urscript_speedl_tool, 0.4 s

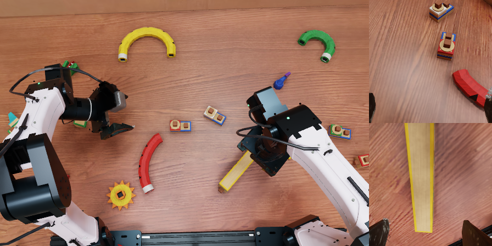R 169 781 186, -11 99 -2, 73 6 -68, 62. L -170 785 314, 77 61 17, 22 -1 -97, 91. Camera 908, -1 94 34, 100 1 0

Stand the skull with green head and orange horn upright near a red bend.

speedl(in_tool([-0.001, -0.001, 0.000, 0.00, 0.00, 0.00]), a=5) # right
rq_move(82) # right
speedl(in_tool([-0.052, -0.070, -0.080, 0.18, -0.15, -0.18]), a=5) # left
rq_move(0) # left
